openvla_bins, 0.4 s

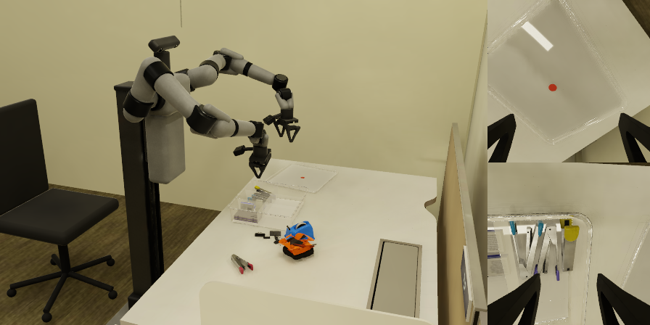R 68 42 2028, 2 85 53, 32 -51 80, 49. L 191 -114 2219, 0 94 34, -42 -31 86, 89. Camera 850, 0 -94 -34

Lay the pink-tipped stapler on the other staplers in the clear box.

122 140 87 123 138 132 145 128 128 128 128 128 128 253
